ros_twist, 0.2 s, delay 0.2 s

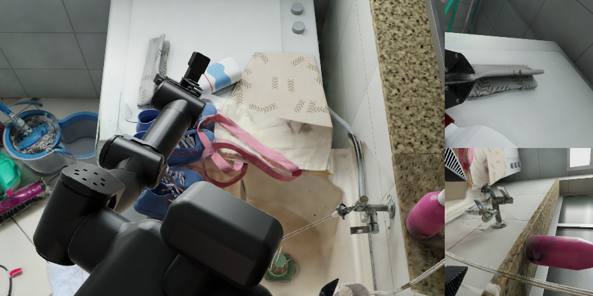R 264 -237 300, 95 12 -28, 13 -99 3, 103. L 567 531 62, 37 71 -60, 37 -70 -61, 9. Camera -119 -140 1446, 38 25 -89, 55 -84 0

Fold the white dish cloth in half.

right_twist: {linear: {x: 0.000, y: 0.000, z: 0.000}, angular: {x: 0.00, y: 0.00, z: 0.00}}
right_gripper: {position: 0.103}
left_twist: {linear: {x: 0.002, y: 0.000, z: 0.002}, angular: {x: 0.00, y: 0.00, z: 0.00}}
left_gripper: {position: 0.000}
